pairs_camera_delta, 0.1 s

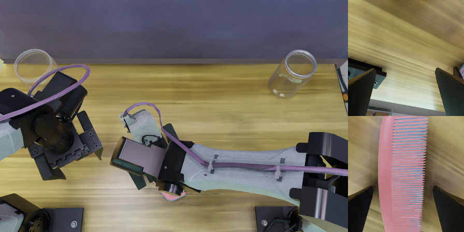R -46 119 703, -25 -8 96, 86 -47 19, 86. L -219 111 647, -2 35 94, 86 -46 19, 87. Camera 717, 1 -36 -93

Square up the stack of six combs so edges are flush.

R: position x=-11 y=-28 z=-64 rotation rx=+1.5 ry=-4.5 rz=+1.7 grip=+1 | L: position x=+0 y=+0 z=+0 grip=+1
